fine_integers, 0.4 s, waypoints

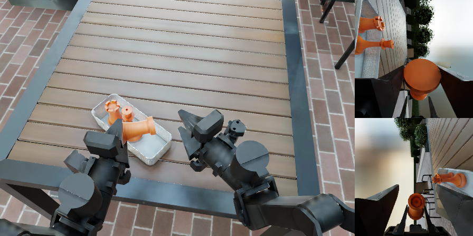R 411 20 200, 70 72 0, 0 0 -100, 65. L 381 154 198, 99 -12 -1, 1 -1 100, 50. Camera 74 7 728, 55 4 -83, 7 -100 0
41122,2002,19996,-14842,6050,-6039,6476,38129,15416,19768,12751,11186,11189,5027

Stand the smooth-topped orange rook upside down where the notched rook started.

48096,-14858,20045,-13799,8883,-8903,6508,38139,15413,19761,12700,11119,11170,3848
